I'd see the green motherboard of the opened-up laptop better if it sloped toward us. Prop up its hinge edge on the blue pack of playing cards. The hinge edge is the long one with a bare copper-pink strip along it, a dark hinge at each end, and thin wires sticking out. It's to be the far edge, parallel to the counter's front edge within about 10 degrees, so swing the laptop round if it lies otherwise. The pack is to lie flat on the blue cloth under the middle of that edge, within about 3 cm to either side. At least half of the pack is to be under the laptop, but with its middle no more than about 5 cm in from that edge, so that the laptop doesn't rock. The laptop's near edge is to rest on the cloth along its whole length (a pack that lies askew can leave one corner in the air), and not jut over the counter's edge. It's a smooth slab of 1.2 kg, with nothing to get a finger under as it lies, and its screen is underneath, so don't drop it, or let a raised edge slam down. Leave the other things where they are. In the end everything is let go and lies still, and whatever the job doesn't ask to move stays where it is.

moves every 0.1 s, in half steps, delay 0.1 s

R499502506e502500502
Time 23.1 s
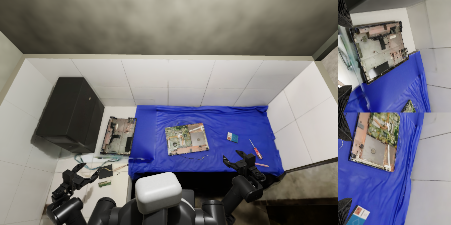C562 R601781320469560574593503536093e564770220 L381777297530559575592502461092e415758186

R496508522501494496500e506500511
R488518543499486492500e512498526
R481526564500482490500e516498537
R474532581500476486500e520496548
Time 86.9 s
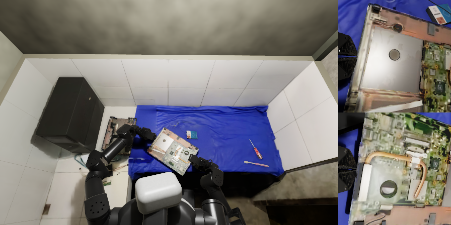C562 R546825313469590531542484589000e585761212 L475826359549587508464528411000e405740282

R489480527505488505500 L580478459495502483500
R489480529507488507500 L582476462497502483500
R485480526507488507500 L580478461495502483500
R487480526505488505500 L582476460495502483500
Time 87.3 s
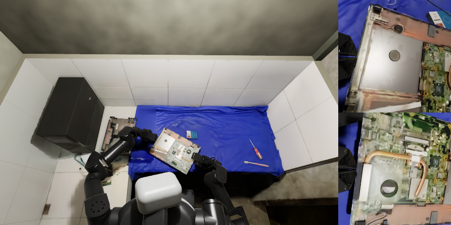C562 R552826316469590530539484590000e588760215 L478826358550586511471528409000e404742280

R483480526505488507500 L580476459496502485500
R483480526505488507500 L582474460497504483500
R483482526505488507500 L584474460497504483500
R481480525505488507500 L582474460497502483500
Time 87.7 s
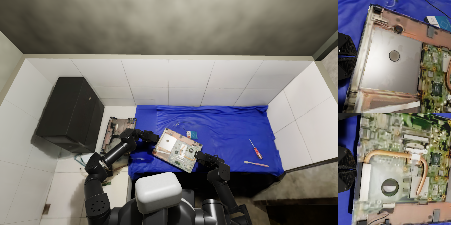C562 R557826319470591529537483591000e591758217 L481826357551585514478529407000e403744278

R481480525505488509500 L585472458495502483500
R479482525505486509500 L583472458495504483500
R481482525505488507500 L585472458497504483500
R481482525505488509500 L586472458497504483500
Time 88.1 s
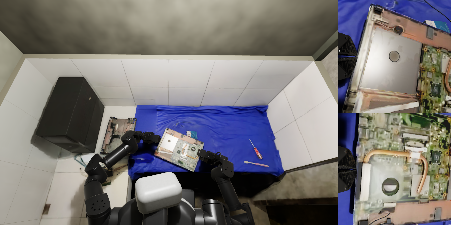C562 R563826323470591528533482593000e593757221 L484826355552583517486529405000e403745276

R480482523505486509500 L586472458496504485500
R482482523505488509500 L588470459499506484500
R481484525505488509500 L590468461499506484500
R479484525505488509500 L588470461496506485500
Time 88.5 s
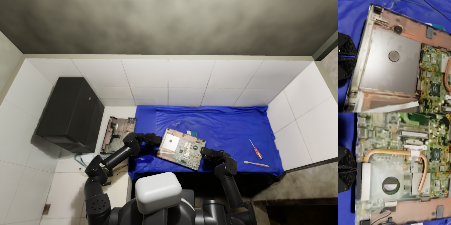C562 R567826326469591527530482594000e595756224 L487826354552583520490529405000e403747275

R480484523505488509500 L590468461499506484500
R480484523505488509500 L588468461499506484500
R479484525505488509500 L588470459498506486500
R479484525507488509500 L590468461498508486500
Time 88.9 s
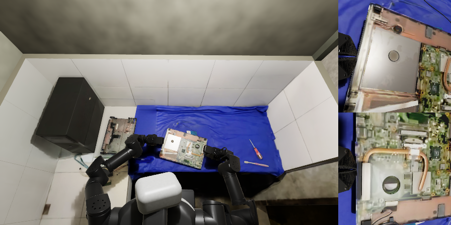C562 R572826330468591527527482594000e597754227 L490826353552582523495530405000e404749274

R477484524506488511500 L588468461498508486500
R475484524504488511500 L588466463500508486500
R477482526504488511500 L590466461501508484500
R475484524504486511500 L588466463500508486500
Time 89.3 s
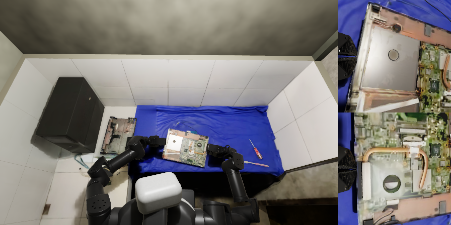C562 R577826334467590527524481595000e598753231 L494826351552582525498530405000e406750273

R474488522504486511500 L586466462500508486500
R475488524504488511500 L587464465500508486500
R474486524504488511500 L587466465500508486500
R473486526507488509500 L587464466502508486500
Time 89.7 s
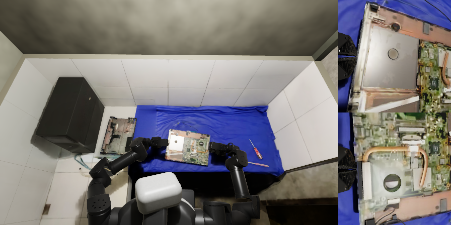C562 R582826337465590526520480596000e599751236 L498826349552581527501530405000e407752273

R475486526506488511500 L587464466502506486500
R475486524504488511500 L587464466500506486500
R475486526505488509500 L587464466500508486500
R473486528505488509500 L585462468502508486500
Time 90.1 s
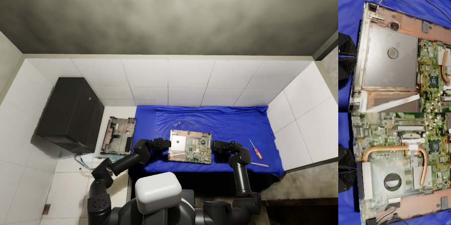C562 R586826341464590526517479596000e600750241 L502826348551581529505531405000e410753272

R470492523504490511500 L582468470502508486500
R466498518504490511500 L580474471500508486500
R459502513504492511500 L572480474500510486500
R451502512504492511500 L565482475500510488500
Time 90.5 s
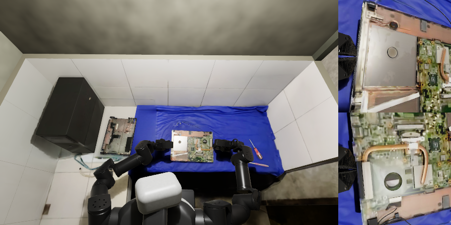C562 R590827344464590525515479597000e600749245 L505827347551580531507532405000e412755271

R454504510505494509500 L554486481502508490500
R462504510505494507500 L549488486502508490500
R462502508503494507500 L549484484500508490500
R469502505501496506500 L543484487499506492500
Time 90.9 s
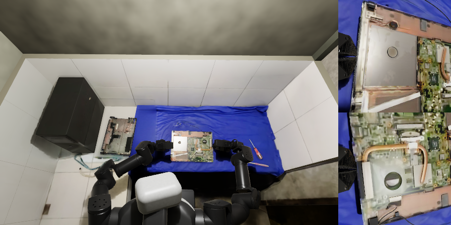C562 R590829344464589526515478596000e599749246 L505830347551580531507532406000e413755271

R477502504501496504500 L534488490501504492500
R475500504501496504500 L534486490501506492500
R481500505 L526490492499504494500
R487502504502498502500 L517494497500502498500
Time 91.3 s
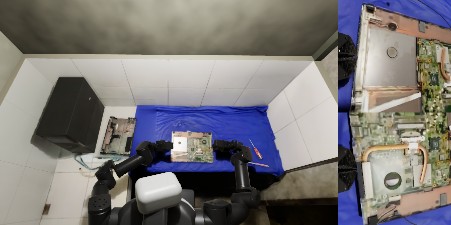C562 R590831344464590525515479597000e599749247 L505831347551580531507532405000e413756271

R491502503 L511498498
R502502500500500500500 L500498500500500498500
R510500500 L487498502500500500500
R516498499500502500500 L483498503500498502500
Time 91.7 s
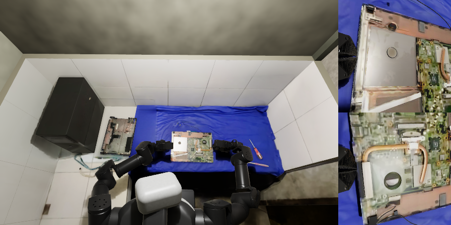C562 R590831344463590525515479597000e599749247 L505831347551580531507532405000e413756271

R524470500 L477472502
R524444500 L477444502
R534414504 L469410505
R538398501 L463394504
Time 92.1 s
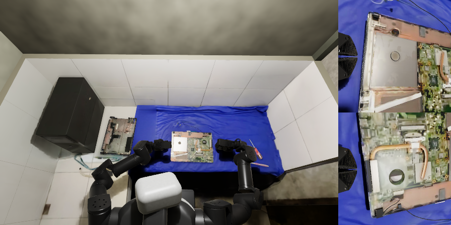C562 R594824343464590525516480597000e601747246 L500824346550581531507531405000e409754271

R528432503 L479428506
R508478503 L495474505
R496504497 L499502496
L499502496
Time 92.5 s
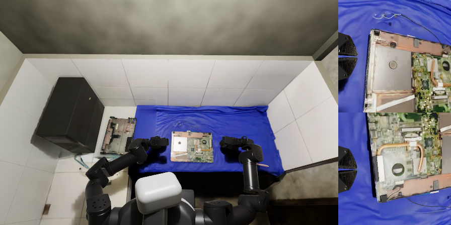C562 R599813344464590526516479596000e605743244 L497813348550580532508532406000e404750272

L499502496
L499502496
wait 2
R514462500500500500540 L486462500498500500540
R529424499500500500540 L472426499498500500540
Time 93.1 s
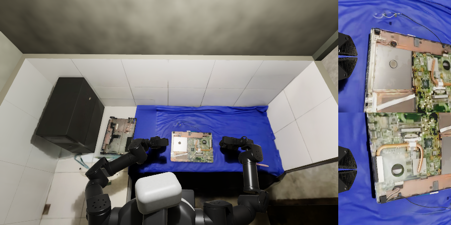C562 R599812343463590525515480597003e605742244 L496812346550581530508531405004e403750272

R535412506502500498540 L471408513504500499540
R530426505502500498540 L476420510504500499540
R516458503500500500540 L487456506502500498540
R510482504500502498540 L495482505502500500540
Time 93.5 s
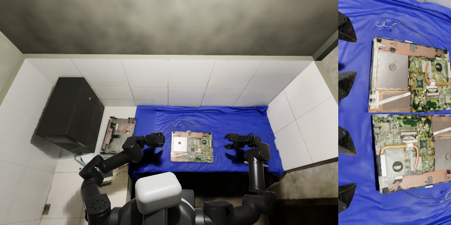C562 R604798343463590525515480597056e609738243 L491798347551581530508531405056e398745273

R502498502500502500529 L500496502500500500528
R502500500502500500516 L502496502502500500516
R504500501500500500506 L502498502502500500506
hold
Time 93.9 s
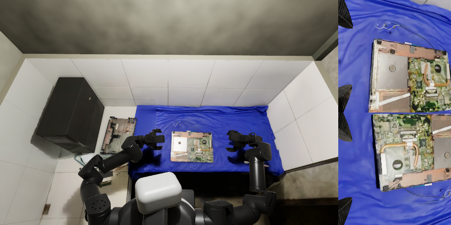C562 R604797343464590525516480597092e609738244 L490797347550581531508531405092e397745273

hold
hold
hold
hold
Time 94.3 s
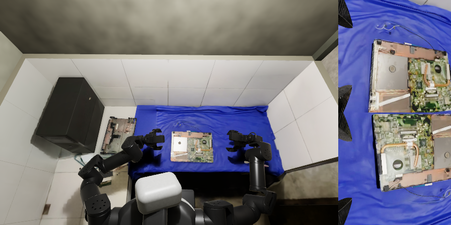C562 R604797344463590525516480597092e609737244 L490797347550581531508532405092e397745273

hold
hold
hold
hold
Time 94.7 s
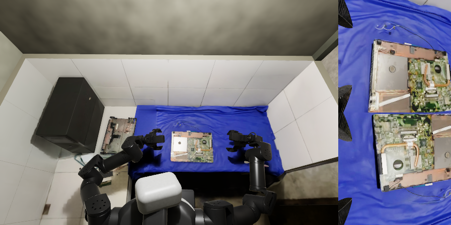C562 R605797344464590525516480597092e609737244 L491797347550581531508532405092e397745274

hold
hold
hold
hold
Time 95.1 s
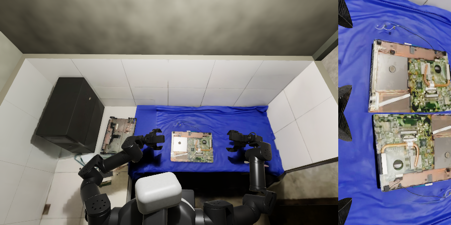C562 R605797344464590525516480597092e609737244 L491797347550581531508532405092e397745274

hold
hold
hold
hold
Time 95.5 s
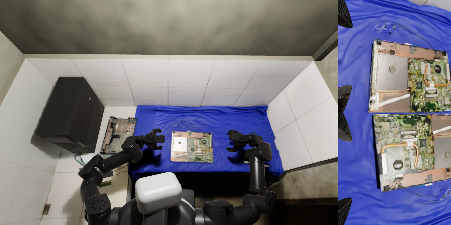C562 R605797344464590525516480597092e609737244 L491797347550581531508532405092e397745274

done
